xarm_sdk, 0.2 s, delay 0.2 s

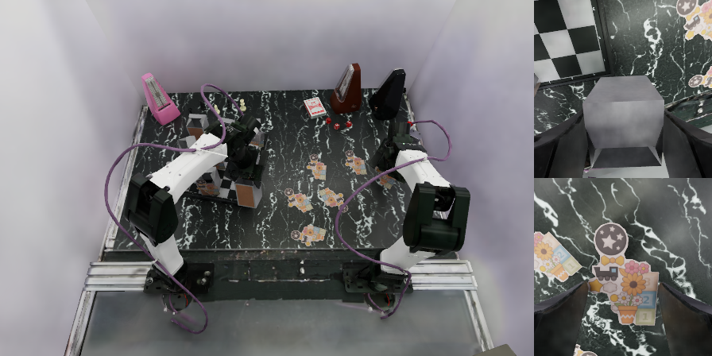R 346 -382 77, 42 -33 -85, -60 -80 2, 72. L 281 82 138, 14 -21 -97, -29 -94 16, 62. Camera -157 -3 956, 48 3 -88, 0 -100 -3
right.set_servo_cartesian([346.1, -382.3, 76.5, 178.9, -32.0, -36.2])
right.set_gripper_position(688)
left.set_servo_cartesian([280.7, 81.5, 138.1, 170.8, -11.3, -15.1])
left.set_gripper_position(596)

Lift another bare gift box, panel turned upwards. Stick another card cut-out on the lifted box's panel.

right.set_servo_cartesian([322.0, -335.8, 117.4, 181.1, -34.7, -28.3])
right.set_gripper_position(655)
left.set_servo_cartesian([249.8, 61.8, 138.5, 168.3, 2.1, -10.0])
left.set_gripper_position(560)
